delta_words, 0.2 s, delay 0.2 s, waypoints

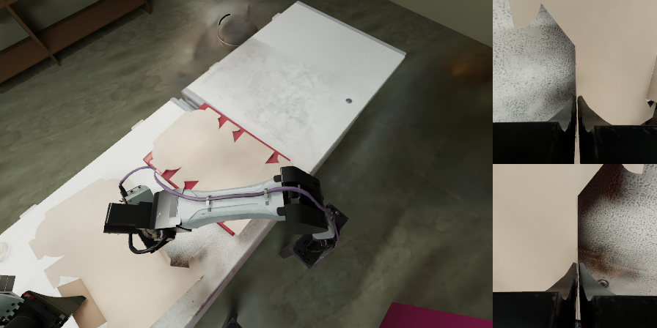R -240 653 76, -48 88 2, 68 36 64, 2. L -400 640 -57, 2 81 59, 65 -46 61, 2. Camera 777, 0 91 42, 100 0 0

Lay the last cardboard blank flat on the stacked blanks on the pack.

R left 5 up 17 near 2 tipnear 1 tipleft 3 close 2 L left 3 up 4 near 5 tipnear 1 ccw 1 tipleft 2 close 2
